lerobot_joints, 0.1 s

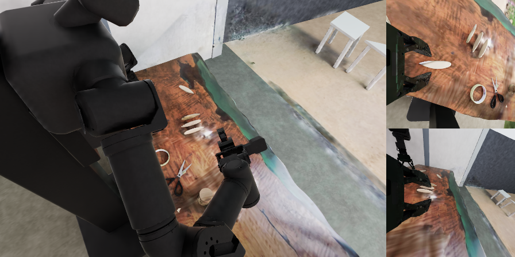R joints 10 -58 17 -109 -102 34 -3, 360 -177 162, 42 66 -62, 2 -69 -73, 43. L joints -21 73 -83 -118 25 25 -4, 176 213 9, 13 -40 -91, -96 -29 0, 53. Camera -21 -528 960, 30 47 -83, 84 -54 0
{"right_j1.pos": 10.3, "right_j2.pos": -58.3, "right_j3.pos": 16.7, "right_j4.pos": -109.2, "right_j5.pos": -102.1, "right_j6.pos": 34.1, "right_j7.pos": -3.5, "right_grip.pos": 45, "left_j1.pos": -21.0, "left_j2.pos": 72.7, "left_j3.pos": -83.3, "left_j4.pos": -117.7, "left_j5.pos": 24.7, "left_j6.pos": 25.3, "left_j7.pos": -4.1, "left_grip.pos": 56}

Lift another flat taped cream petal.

{"right_j1.pos": 10.3, "right_j2.pos": -58.3, "right_j3.pos": 16.7, "right_j4.pos": -109.2, "right_j5.pos": -102.1, "right_j6.pos": 34.1, "right_j7.pos": -3.5, "right_grip.pos": 46, "left_j1.pos": -20.9, "left_j2.pos": 72.7, "left_j3.pos": -83.2, "left_j4.pos": -117.4, "left_j5.pos": 24.8, "left_j6.pos": 24.7, "left_j7.pos": -4.6, "left_grip.pos": 19}
